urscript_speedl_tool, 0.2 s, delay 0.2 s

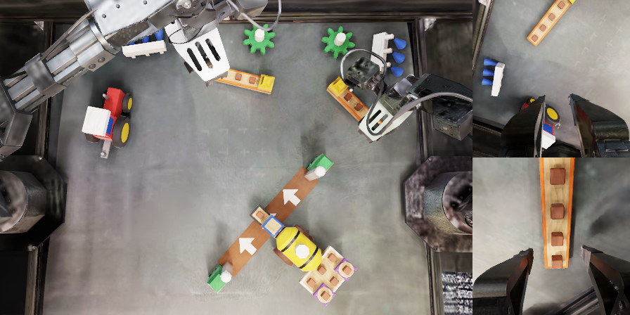R 301 829 183, 0 100 -1, 73 0 69, 52. L -71 624 244, 2 100 1, 50 0 -87, 27. Camera 861, 0 99 12, 100 1 0

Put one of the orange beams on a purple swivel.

speedl(in_tool([0.002, -0.001, 0.032, 0.00, 0.00, 0.00]), a=5) # right
rq_move(46) # right
speedl(in_tool([0.000, 0.000, 0.000, 0.00, 0.00, 0.00]), a=5) # left
rq_move(147) # left
